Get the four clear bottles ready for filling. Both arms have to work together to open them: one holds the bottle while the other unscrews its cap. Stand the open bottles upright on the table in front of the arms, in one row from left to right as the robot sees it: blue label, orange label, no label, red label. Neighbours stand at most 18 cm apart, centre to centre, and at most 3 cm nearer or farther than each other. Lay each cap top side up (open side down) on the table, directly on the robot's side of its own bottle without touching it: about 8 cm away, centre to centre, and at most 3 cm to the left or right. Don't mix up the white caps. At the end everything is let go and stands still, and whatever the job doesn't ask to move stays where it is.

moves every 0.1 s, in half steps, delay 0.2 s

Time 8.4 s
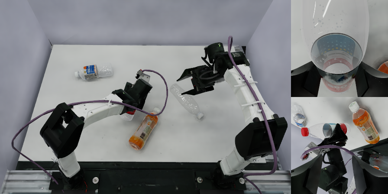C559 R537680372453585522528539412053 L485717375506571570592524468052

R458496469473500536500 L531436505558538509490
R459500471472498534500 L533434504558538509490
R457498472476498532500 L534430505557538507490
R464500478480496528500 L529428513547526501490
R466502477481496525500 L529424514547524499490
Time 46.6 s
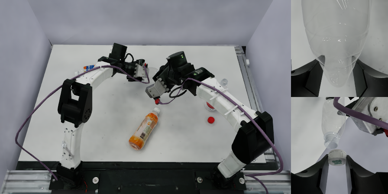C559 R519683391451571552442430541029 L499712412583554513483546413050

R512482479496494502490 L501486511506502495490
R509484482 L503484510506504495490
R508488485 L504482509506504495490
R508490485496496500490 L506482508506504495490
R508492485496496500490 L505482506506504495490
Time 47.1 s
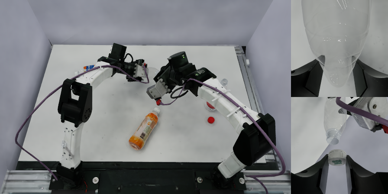C559 R519682390452571551441430541029 L498713413583555513483546413050

R507490487 L504484504504504496490
R505488493 L504488504504502496490
R502490499 L504490503
R498492501 L503496501
R497492504
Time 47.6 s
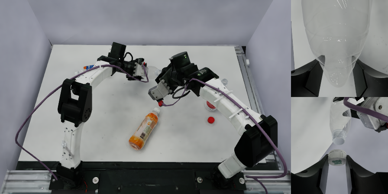C559 R521682388451572548440432542029 L499711414584553513483549414050

R498492505
R496492506
R497496504 L500502496
L498502496
R499504503 L498504496
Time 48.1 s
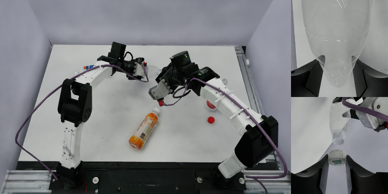C559 R521681388450572549440431541029 L499710414584552513483550415050

R499504503 L498504496
R499504503 L498504496
R499504503 L498504496
R499504503 L498504496
R499504503 L498502496
R499504503 L499502498
R499504503
R499504503
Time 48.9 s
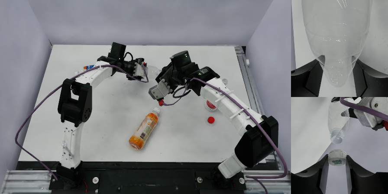C559 R521681388450572549440431541029 L499711414584552513483549415050

hold
R510496484 L515502495495498494490
R522490467497502499490 L530506489489496487490
R533490450496504496490 L556502477480496478490
R541492435493506495490 L577492466477496471490
R540502437492506493490 L579482465482498473490
R540516442488506490490 L585474460483498470490
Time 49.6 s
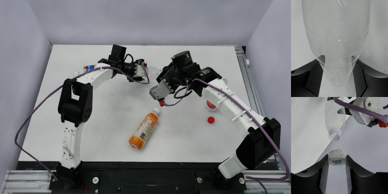C559 R522677385450571550441430540029 L502714412587548513489543410050

R539528445486508489490 L585462460483498470490
R540536442483508488490 L588452461484496468490
R541536439483508488490 L592442456483496466490
R539530438485508487490 L595436453484496463490
R537530439485508487490 L595434453484494463490
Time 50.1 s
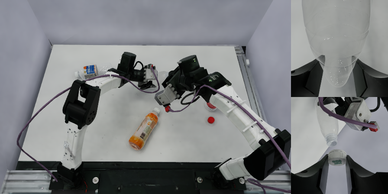C559 R528677378453573549440433543029 L516716403592538508496530405050

R531532449486506489490 L572436469491496469490
R532536448486508489490 L571436472491494469490
R534538447485508487490 L571440472489492470490
R537538444485508487490 L580448463487492469490
R530532452486506489490 L564458472490492476490
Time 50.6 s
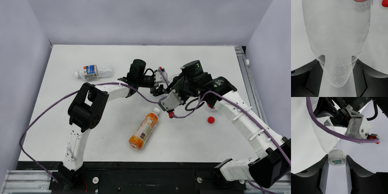C559 R532679372457577548439436547029 L530712394597523505500518402050

R531534451486508489490 L568468471489490474490
R532540448485508487490 L565480474485486474490
R534544447482508487490 L564492475483486475490
R539546443481508485490 L567510473481486476490
R542546441480508483490 L565522470481486476490
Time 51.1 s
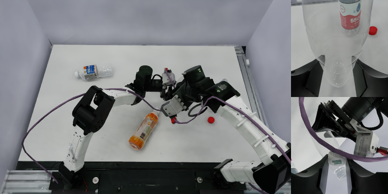C559 R535681366461580545438441551029 L542707385599509503502509400050

R542554441479508481490 L547532486486486480490
R542556441479508481490 L527534500491486487490
R541558448479510481490 L511530517497486490490
R540560451479510479490 L504528521501488493490
R538560454479508479490 L503528519502488495490
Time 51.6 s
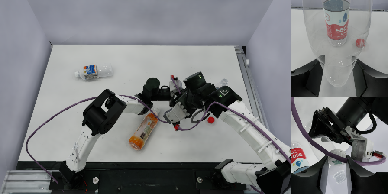C559 R540686359467585541436448557029 L551712378600502503503500400050

R537560457479508479490 L503534519500490496490
R538562459477508480490 L502532517501490497490
R537562462477506480490 L500530518501490497490
R538564463476506478490 L500526518501488497490
R539568467476506478490 L501524520503488496490
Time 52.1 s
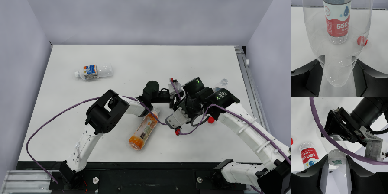C559 R543692356473590535435456562029 L551717378600501503503500400050

R540570469475506477490 L500522518501488497490
R541570471475506477490 L502520517501490497490
R540570473476504478490 L502514517501490497522
R543570474476504478490 L502508517501490497522
R542570477476502478490 L500506518501490497540
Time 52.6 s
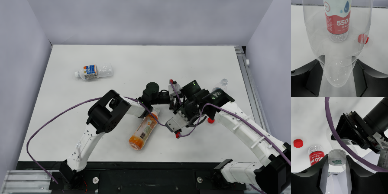C559 R545699354480594527433466566029 L551718378600500503503500400050

R537568480479500479490 L502506517499490498524
R534568483479500479490 L481500516499490498516
R531570487479500481490 L460496513499490498500
R526566494482500482490 L436480511502488499500
R522562496486498485490 L423448511504490496500
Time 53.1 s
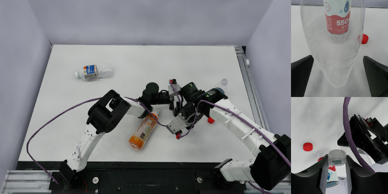C559 R549709353487598518432478570029 L549721377600502504504499400091

R520556495487498487490 L425406511511492490500
R517562498487498487490 L429388515516496488500
R515570504487498487490 L428398518516498488500
R513582503487498487490 L434426524513500491500
R513586500487498487490 L438448528511500495500
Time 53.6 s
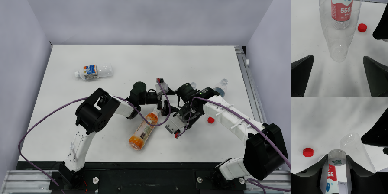C559 R549717356491599513431484571029 L534713378600502508508498400091

R515584495492498488490 L452462533510500497500
R516582492494498492490 L459464534511502499500
R518574487496498493490 L467468537511502499500
R518564487496498493490 L471468541511502499500
R516550488496500493490 L475464548514500497500
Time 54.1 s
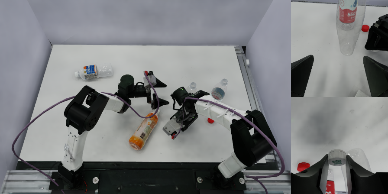C559 R548731358494599509430489571029 L523709383600501507507499400091

R518542487496500493490 L479462553517500498500
R519532484494500492490 L488470544514498497500
R522526480494500492490 L491480540513498498500
R522520478491500491490 L494488537511498499500
R523520475491500491490 L492492538509498500500
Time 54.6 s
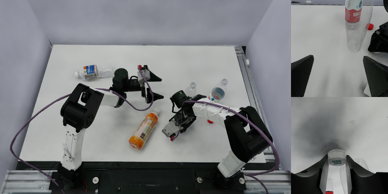C559 R547736359492599511430486570029 L518706389600499506506504400091

R524520472490500489490 L494498537509496500500
R526518471490500489522 L494506537505496502500
R523516475491500491522 L495508534505496502500
R517510480492500493521 L494506537505494502500
R515508481493500495500 L490504538507494501500
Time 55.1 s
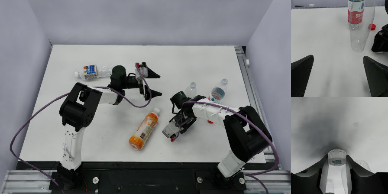C559 R548737359494599511430488570048 L516704392600499504504507400091

R515508481493500495500 L494504537505494502500
R513508482493500495500 L498506532504494500500
R512508483493500495500 L502506526503494501500
R512508483494500496500 L503506523
R510506484492500497500 L503504523
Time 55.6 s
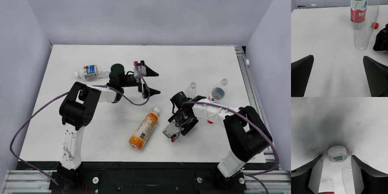C559 R549737359495599511429488570050 L515704394600499505505509401091

R508506485492502497500 L503506523
R507506487495502498500 L502506521
R505506488 L501504515
R504506489 L499502512
R502506490 L497498508
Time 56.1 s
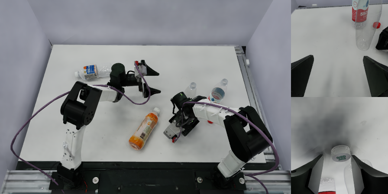C559 R550737358496599511429490570050 L515705395600499505505510401091

R502506490 L499498507
R502506490 L500498504
R500504491
R502506490
R502506490
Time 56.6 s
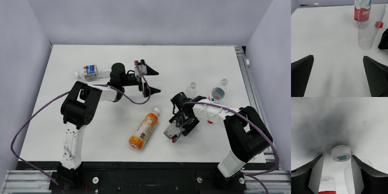C559 R550737358497599511429490570050 L515704397600499507507510401091

R502506490
R500504491
R500504491
R500492491 L492500506502502499500
R500480491 L483498515506500499500
R500450491 L475498521508500498500
R495420498 L470498524508500498500
R464402504505506506500 L469496518510500497500
R433388513514510511500 L470492512513502498500
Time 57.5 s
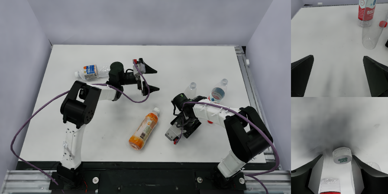C559 R554735352503600501429501571050 L511705401599499510511511401091

R406400509517514512500 L472490507514504497500
R394416499513518509500 L473488504514504497500
R414434502511520508500 L480490501513506498500
R413442510509526509517 L479490499511506499500
R408450508506528508517 L479490499511506499500
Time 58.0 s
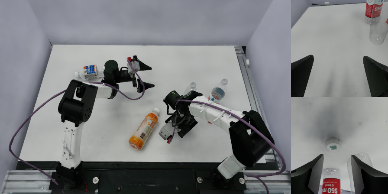C559 R542724349502600502433499574050 L506704404599498513513515402091

R406454509507524510512 L479490499511506499500
R394454506508524512515 L478486500511504499500
R393456504508528512514 L478484500512504501500
R394456506506528513510 L479482499512504501500
R385462501504530513512 L479478499512504501500
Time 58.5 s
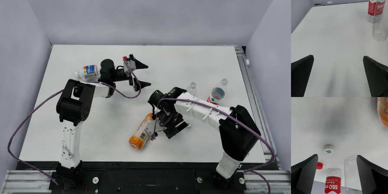C559 R531720347505600499444504583080 L502704406599498513513517402091

R383466498503532514511 L478476500510506502500
R383468493501530515508 L477472498510506502500
R378472489499530516500 L477468498510506502500
R378474483499532516500 L477464498510506502500
R380474484499530516500 L480460496508506503500
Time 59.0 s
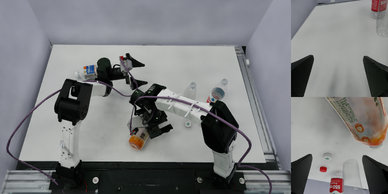C559 R515719346506600496458506591091 L498704408599498514514520403091

R407476488501568515500 L479452497511506504500
R436476492502606513500 L474446497512506505500
R458474496505640511500 L472438498513506507500
R462472501507656510500 L472434498512506510500
R463472507509666509500 L475436495510508511500
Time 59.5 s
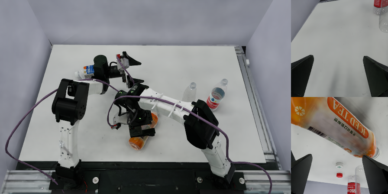C559 R504719343506600492498508600091 L493702410599501515514522404091

R461474511509670509500 L479442488509508513500
R454476512511670508500 L482448482507508514500
R452476511512660510500 L484454477504508513500
R452478511512624510500 L488462475503510510500
R454478512512612512500 L489462474503508510500
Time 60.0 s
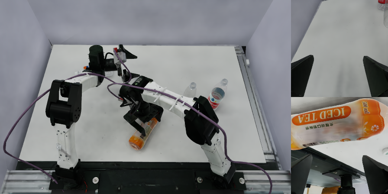C559 R504719344505600492581501558091 L489695413598509515512528405091

R457474512512608512500 L491464473503508510500
R459472516515610513500 L492460470503508510500
R458462523518628513500 L492454470504508509500
R455456527522644513500 L491452473504508509500
R453452528522612518500 L492458475504506504500
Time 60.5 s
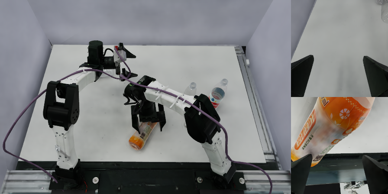C559 R505722342509599487599490496091 L488693411598516513508528404091

R453454530523572520500 L494464479504504503500
R451458531521536521500 L496470479
R454464529519518520500 L497472481
R460464527517510521500 L496470484
R461464526517506521500 L497468486
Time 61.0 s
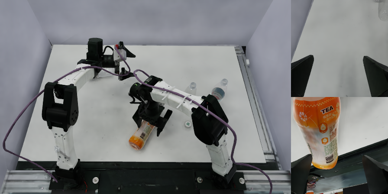C559 R504721342507599489587489452091 L487692410597519512506528404091

R465464524516502519500 L497470486
R471468519514500515500 L499480489
R479476512510498511500 L501496493
R487488509505498506500 L500510496
R496498504 L500516496496502500500
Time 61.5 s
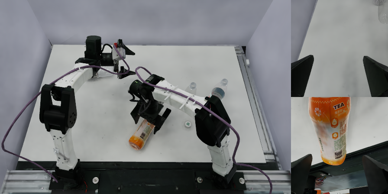C559 R500716345499600496585499448091 L487686409598518512506532406091

L500514496
R502504499 L501514497
R501504497 L501514497
R501504497 L503514496
R501504497 L501514497
R501504497 L501512497
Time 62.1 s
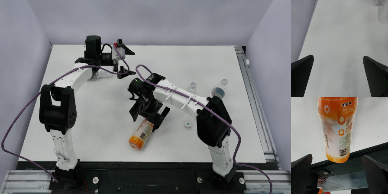C559 R500716346497600497585501448091 L487686409598518512506532405091

R502504499 L502510499
R502504499 L501508502
R502504499 L501506502
R503506496 L501506502
R503506496 L501506502
R503506496
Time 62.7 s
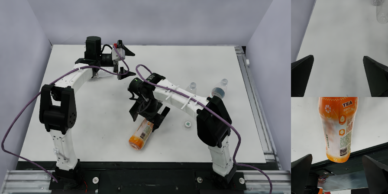C559 R499715346497600497586501448091 L487687408598518511505531405091

R504506498
R503506496
R503506496
R504506498
R496534493 L500498500
R488562486 L501496497
R487568487 L501496497501500502500
R484582486 L502496495500500504500
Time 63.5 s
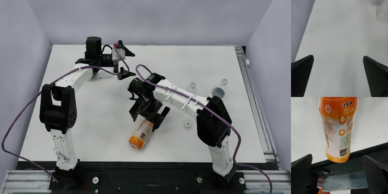C559 R499717346497600497586501449091 L487688408598518511505530405091

R483584493 L503492492
R489576496 L504490489501500506500
R490566498 L504482489504498507500
R487542502 L502476490505498511500
R488524504 L502470490508496512500
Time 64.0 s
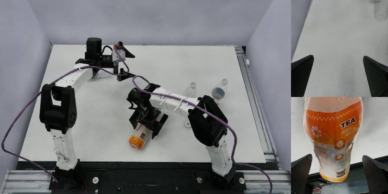C559 R499731343500600495587498450091 L486690407597520510504529404091

R491514500 L504462489509496513500
R495512498 L505450488512496512500
R497512495500502500477 L505440488515496513500
R499510494499502498477 L505434487517496512500
R499510494499502498461 L505434487518496513500
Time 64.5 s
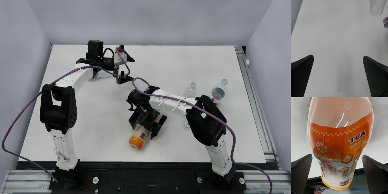C559 R498733344497600497587501450085 L486693404596526509502525403091

R501508497499502498477 L505436487518498513500
R502506499499502498460 L503440487516498514500
R502502499499502498460 L502442486516498514500
R501480502499500498460 L499444485514498515495
R502456504499500498460 L500444482514498515495
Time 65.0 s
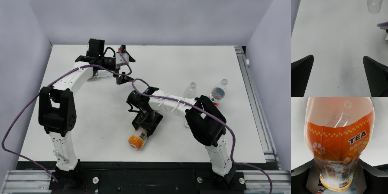C559 R497733343497600497586500449054 L487690402594532509500528404091

R504442509507492496490 L500440482517498516493
R507430519516484496490 L499442480517498516500
R515432526526474494490 L496442479517498516494
R525432532536464491490 L495442480516498514500
R529430541544458489490 L495444480516498514494
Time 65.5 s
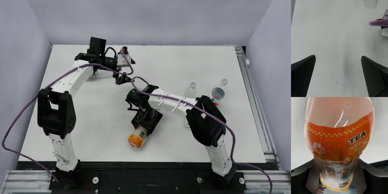C559 R498730344500600498588499452054 L487688398592539508496529404083

R530424552549454491490 L495446480516500514500
R533428557551454490490 L496446479517500516494
R538440559552452488490 L496444478517502516500
R540450563551452486490 L493446477517500516493
R535454565553452485490 L490444476517502516500
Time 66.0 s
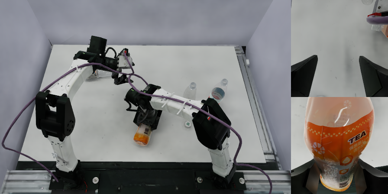C559 R502724348504598518596501473054 L486687395589546508493530405074

R528450571554452487490 L490446476517502516494
R524448575556452488490 L491446478517502516500
R520444577557454489490 L490448476515502517494
R517440579557454489490 L489450474514502515500
R511438581559454489490 L488450475514502515494
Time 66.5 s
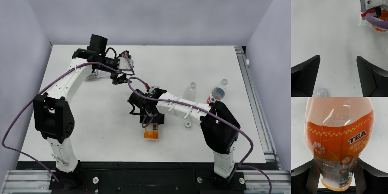C559 R509724355505592539600495500054 L485685391585552507488532406067

R509436585559454489490 L487450473515502517500
R507434586559456489490 L487448473515504517494
R504430585559458489490 L487448473515504517500
R501426587561458488490 L485450474514504515493
R500426585561460488490 L484454472514504515500
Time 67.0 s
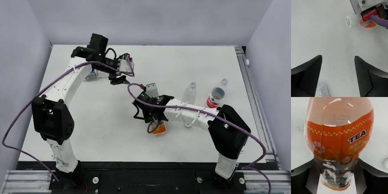C559 R511723362497582558595485526054 L483683388581558506483532407058

R497424584561460488490 L484454472514506515500
R497422584561462488490 L487454473514506515500
R494422583561464488490 L487452473514506515500
R494422581562464489490 L487456473514506515500
R490420579562464489490 L487458473514506515500
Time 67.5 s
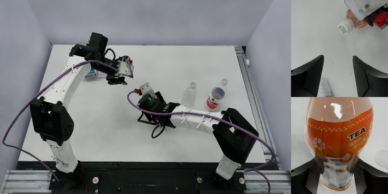C559 R511721369486567572583468546054 L481682385577564504478532408054

R487418573560466490490 L487458473514506515500
R486418563549474496490 L489458479512504512500
R478416555547476499490 L492458479512504510500
R478420551543476501490 L493460481513502509500
R480426546543478501490 L496462482513502509500
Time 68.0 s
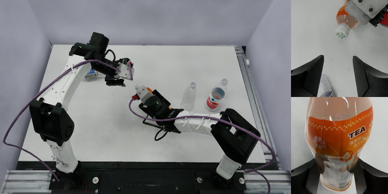C559 R511719376476553581568450553054 L480682382573568502473532409054

R481430543538480501490 L498464483513502507500
R480430541537482502490 L498468483511502508500
R478432540534484501490 L498472483510502506500
R484440535529488504490 L496472484510502506500
R490450529522492505490 L497470486510502506500
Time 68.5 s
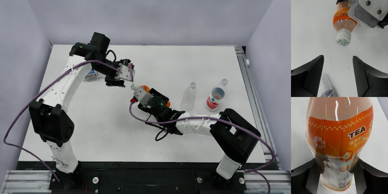C559 R508715379467542584559440554054 L481681381571570501470532410054

R495456525517496507490 L496470487509500504500
R498458523514500506490 L496470487509500504500
R498460523514500506490 L495468489509500504500
R498460523514500506490 L495468489509500504500
R497462521513502507490 L496470491508500503500
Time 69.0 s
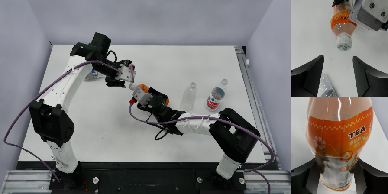C559 R507714380464539584556437553054 L481681380570571501469532410054

R496468515510502506490 L497474495507500501500
R493476508507500505490 L498484501
R494480505504500504490 L499496503
R496484504 L502504504
R497488504 L502508504
